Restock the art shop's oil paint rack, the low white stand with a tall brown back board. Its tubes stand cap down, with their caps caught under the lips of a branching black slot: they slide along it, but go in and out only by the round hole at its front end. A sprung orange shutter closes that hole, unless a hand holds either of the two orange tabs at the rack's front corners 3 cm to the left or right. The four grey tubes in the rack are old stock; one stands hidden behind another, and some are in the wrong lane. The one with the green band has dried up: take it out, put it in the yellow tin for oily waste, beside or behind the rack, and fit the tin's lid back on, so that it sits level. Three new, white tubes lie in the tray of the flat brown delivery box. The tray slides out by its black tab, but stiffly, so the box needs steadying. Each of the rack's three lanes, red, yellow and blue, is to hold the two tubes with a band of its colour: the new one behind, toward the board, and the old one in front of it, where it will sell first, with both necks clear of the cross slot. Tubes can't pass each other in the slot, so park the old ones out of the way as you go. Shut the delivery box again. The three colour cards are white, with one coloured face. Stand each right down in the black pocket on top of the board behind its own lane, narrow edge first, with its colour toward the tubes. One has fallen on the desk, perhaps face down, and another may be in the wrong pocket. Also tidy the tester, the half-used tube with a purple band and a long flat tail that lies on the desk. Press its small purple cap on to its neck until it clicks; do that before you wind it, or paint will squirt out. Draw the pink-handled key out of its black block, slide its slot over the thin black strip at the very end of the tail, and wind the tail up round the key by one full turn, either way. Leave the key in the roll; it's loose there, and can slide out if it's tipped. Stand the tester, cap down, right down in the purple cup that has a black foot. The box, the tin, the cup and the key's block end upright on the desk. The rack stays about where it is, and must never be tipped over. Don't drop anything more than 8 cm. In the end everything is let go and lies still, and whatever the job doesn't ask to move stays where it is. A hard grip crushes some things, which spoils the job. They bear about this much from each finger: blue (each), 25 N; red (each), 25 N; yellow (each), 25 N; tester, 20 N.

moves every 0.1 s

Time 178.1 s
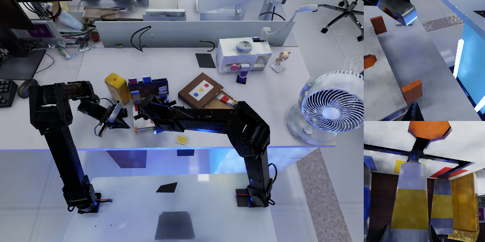C561 R473684370466560573410501457034 L451695346585544473468503405000

L493501493498503503500
L495502493498503503500
L496502494498503503500
L496503494498502503500
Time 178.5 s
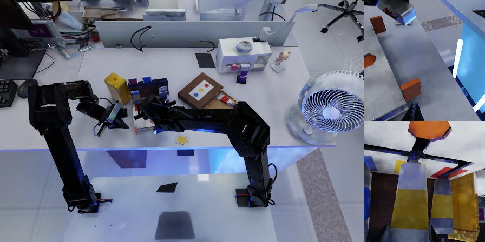C561 R473684370466560573410501457034 L451695346585544472468503405000

L496503494498502503500
L496503494498502503500
L497502495498502502500
L498501497
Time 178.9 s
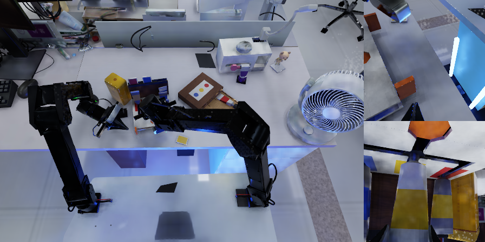C561 R473684370466560573410501457034 L450696345584546470466501406000

hold
hold
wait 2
R499499508500506500490
R498499517500513500490
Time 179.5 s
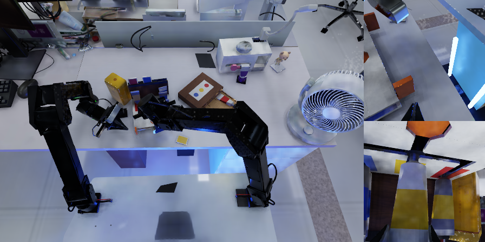C561 R472684372470560574408502461034 L450696345584546470466501406000

R499499522501518501490
R500498522501519501490
R501498513500513501490
R501498511500511501490
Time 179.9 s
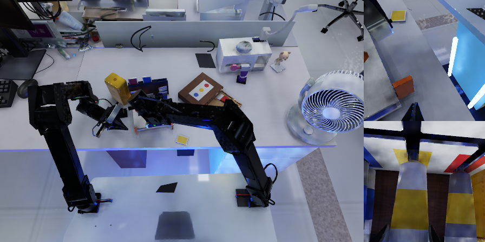C561 R471684378484560578402502479034 L450696345584546470466500406000

R500498513501512501490
R501498514501513501490
R501498509501508501490
R501498507501507501490
